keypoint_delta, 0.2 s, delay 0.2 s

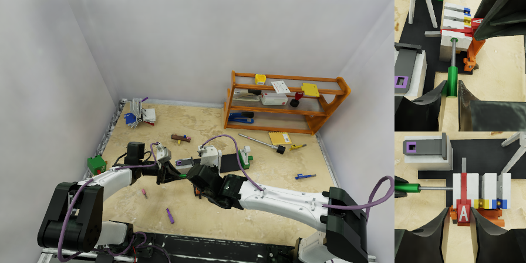R 35 694 317, -16 64 75, 98 4 18, 27. L -64 717 337, 96 26 10, 15 -20 -97, 14. Camera 819, 1 79 62, 100 -2 0

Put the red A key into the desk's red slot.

R507491486503505499512502499 L500499500499499509504494483
